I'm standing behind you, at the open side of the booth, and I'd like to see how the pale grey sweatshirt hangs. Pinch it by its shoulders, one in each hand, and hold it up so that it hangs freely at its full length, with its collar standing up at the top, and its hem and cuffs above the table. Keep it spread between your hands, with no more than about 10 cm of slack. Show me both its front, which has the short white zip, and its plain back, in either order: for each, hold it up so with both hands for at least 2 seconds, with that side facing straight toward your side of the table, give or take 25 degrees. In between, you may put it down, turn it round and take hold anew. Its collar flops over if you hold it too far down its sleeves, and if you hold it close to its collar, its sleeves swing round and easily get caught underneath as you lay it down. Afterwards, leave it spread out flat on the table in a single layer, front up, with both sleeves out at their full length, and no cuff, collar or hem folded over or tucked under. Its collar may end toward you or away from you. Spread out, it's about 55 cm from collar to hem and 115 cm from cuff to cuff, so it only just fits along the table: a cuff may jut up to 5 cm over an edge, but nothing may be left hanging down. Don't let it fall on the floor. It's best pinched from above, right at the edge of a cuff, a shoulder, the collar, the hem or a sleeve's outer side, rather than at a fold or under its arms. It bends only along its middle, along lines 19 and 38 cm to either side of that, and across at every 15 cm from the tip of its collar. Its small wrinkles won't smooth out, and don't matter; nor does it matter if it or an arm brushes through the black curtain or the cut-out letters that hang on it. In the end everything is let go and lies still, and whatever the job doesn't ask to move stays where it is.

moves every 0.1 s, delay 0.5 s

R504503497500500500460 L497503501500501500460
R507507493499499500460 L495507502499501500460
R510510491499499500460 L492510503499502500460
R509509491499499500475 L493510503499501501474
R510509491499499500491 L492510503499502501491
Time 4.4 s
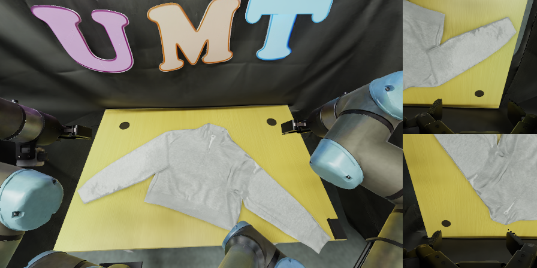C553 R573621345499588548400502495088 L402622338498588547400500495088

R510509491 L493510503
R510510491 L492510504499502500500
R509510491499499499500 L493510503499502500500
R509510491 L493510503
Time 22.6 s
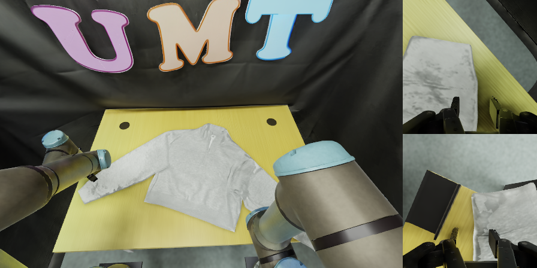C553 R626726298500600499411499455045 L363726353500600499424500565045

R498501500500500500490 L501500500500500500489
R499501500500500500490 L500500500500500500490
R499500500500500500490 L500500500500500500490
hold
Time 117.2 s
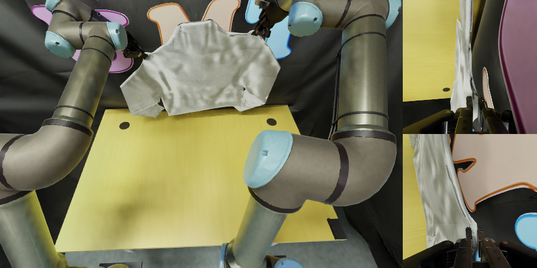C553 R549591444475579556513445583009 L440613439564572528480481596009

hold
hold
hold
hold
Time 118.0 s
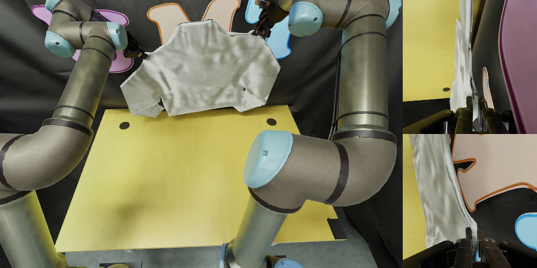C553 R549591444475579556513445583009 L440613439564572528480481596010

hold
hold
hold
hold
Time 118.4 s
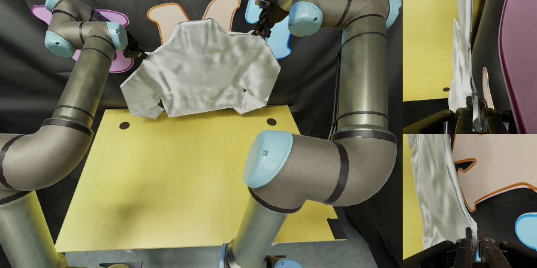C553 R549591444475579556513445583009 L440613439564572528480481596010

hold
hold
hold
hold
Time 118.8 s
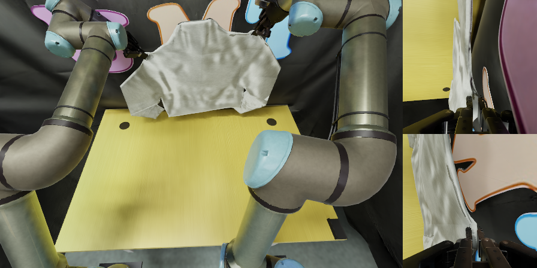C553 R549591444475579556513445583009 L440613439564572528480481596010

hold
hold
hold
hold
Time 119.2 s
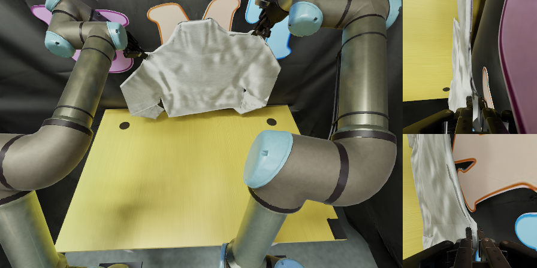C553 R549591444475579556513445583009 L440613439564572528480481596010

hold
hold
R500503505 L499503505
R501505510 L499505510
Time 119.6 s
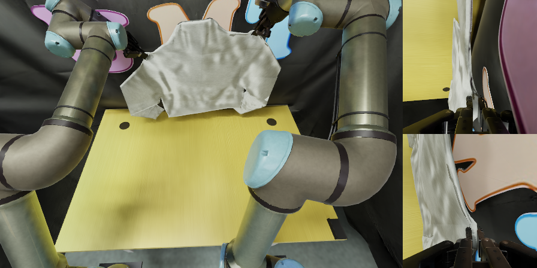C553 R549591444475579556513445583009 L440613439564572528480481596009

R502507514 L499509515500499500491
R501507514 L499511515
R501511510498500500492 L499514511
R500515507497499500492 L499517507498501500491
R500518504496499500492 L499521504497502500491
R499518503496499499492 L499521503497503500491
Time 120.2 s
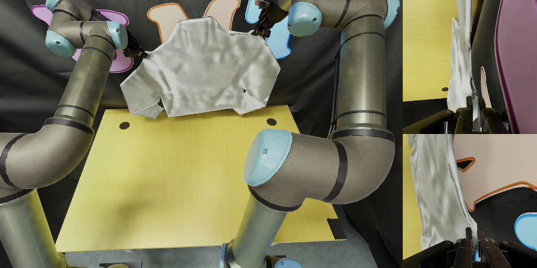C553 R550592445475579556513445582009 L440613441564572528479481596009

R499515502497499500492 L499517502497502500491
R500511496497499500492 L500513496497502500491
R500508490497499500492 L500510490497502500491
R501505484496499500492 L500509485497503500491
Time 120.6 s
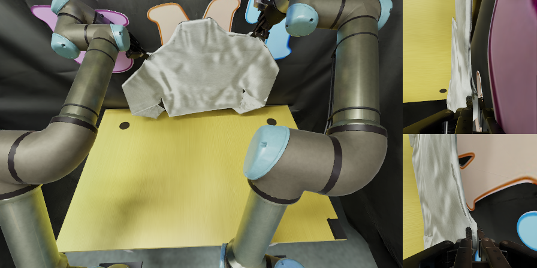C553 R550595448475580555513446583009 L440616444564572528479481596009

R500504483496499500492 L500505483497503500491
R501504484496499500492 L499505483496503500491
R500505484496499500492 L499506483496503500491
R501504484496499499492 L499506484497503500491
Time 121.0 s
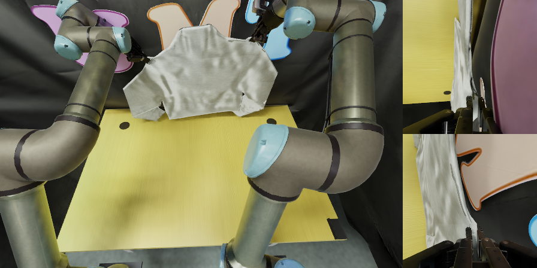C553 R550600449474582552511450586009 L439621444565572524482484597009

R500504485496499500492 L500506486497502500491
R500504486495499500492 L500506485497502500491
R500506486495498500492 L500507485497502500491
R500506485494498500492 L500508484497503500491
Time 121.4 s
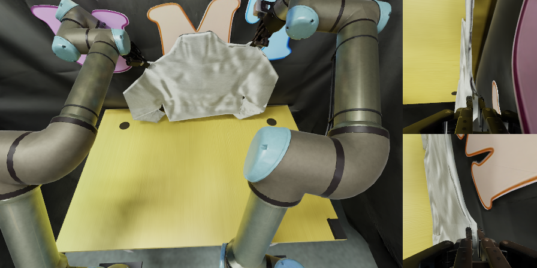C553 R550602442474585546510455589009 L440624438566573518486488598009

R501507484495498499492 L500508484497503500491
R500506484494499500492 L500508484497503500491
R501507484495498500492 L500508484497503500491
R500506485494498500492 L500507484497503500491
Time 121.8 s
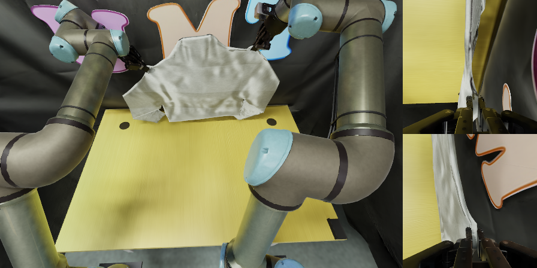C553 R550603437473587542509459591009 L440625434566574514488492599009

R501506489496499500492 L500506488497502500491
R500506489495499500492 L500507488
R500509489495499500492 L500510489498502500491
R500510486494498500492 L500511486
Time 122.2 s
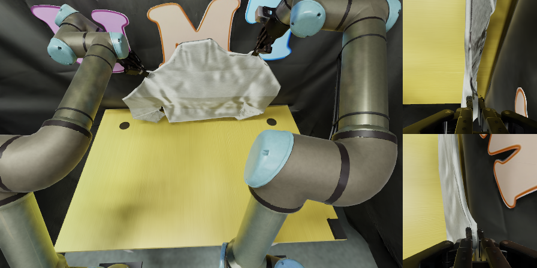C553 R551606432473590535507465593009 L440628428566574509492495600009

R501511487494498499492 L500511487
R500511486494498500492 L500512486499501500491
R500510487495498500492 L501511487499502500491
R500511487495498500492 L500512486
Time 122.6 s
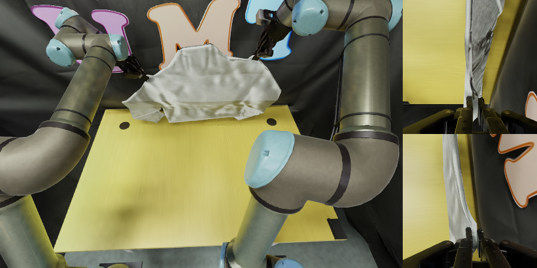C553 R551608426472592528505472596009 L440630423567574505494498600009

R500507491496499500492 L501508490
R500508491496499499492 L500509491499501500491
R500510492496499500492 L500511492
R500514489495498500492 L500515490499502500491
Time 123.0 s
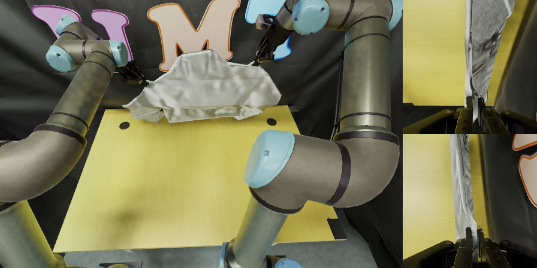C553 R551612422472594521502479598009 L440634418567574503496499600009

R500513489495498500492 L500514490
R501513489495498500492 L501513490
R501513489495498499492 L501514489500501500491
R500513489495498500492 L501514490
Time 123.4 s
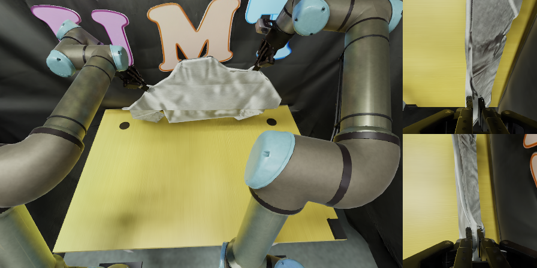C553 R551615418472595516501484599009 L440637414567574501498500600009

R500511491496499500492 L500512492500502500491
R499511491497499500492 L500511492
R500511491498499500492 L500512492500502500491
R500513490498498499492 L500515491
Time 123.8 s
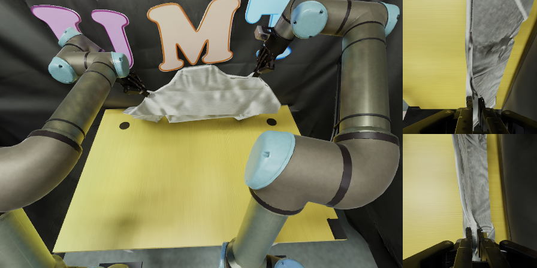C553 R551619415472596510499489599009 L440641411567574500499501600009

R500513491498498500492 L500515491500502500491
R500514490 L500515491500502500491
R500513490498499500492 L501514491500503500491
R501513490 L501514492
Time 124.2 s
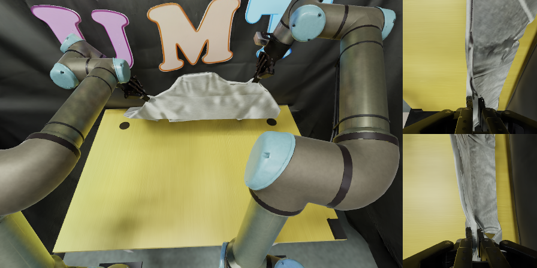C553 R551624411472596504497495600009 L441646408567574499501501600009

R501511492498499499492 L501512492
R500511491 L500512492500502500491
R500510490 L500512491
R500512488499499500492 L500513490500503501491
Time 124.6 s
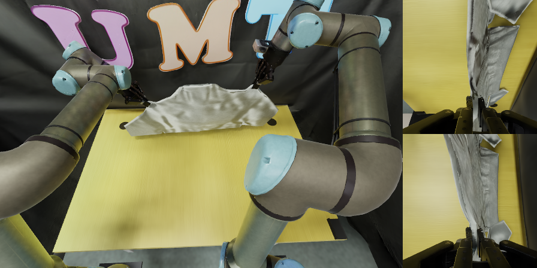C553 R551628407472596501495497600009 L441650405567574498503501600009

R501512489 L500513489
R501512489 L500513490500503501491
R500512489 L500513490
R500511488500499500492 L500513490500503500491
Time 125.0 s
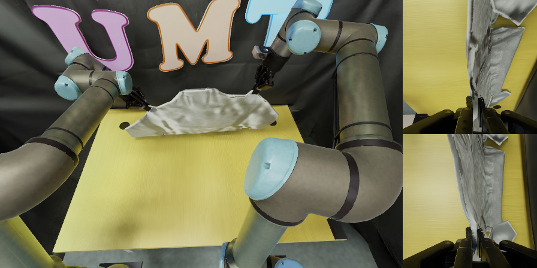C553 R552633404473596499494499600009 L441655402567574496505500600009

R501510490 L500512491
R501509489 L500510490500502500491
R501508488500499500492 L500509489500502500491
R500508486 L500509487500503501491
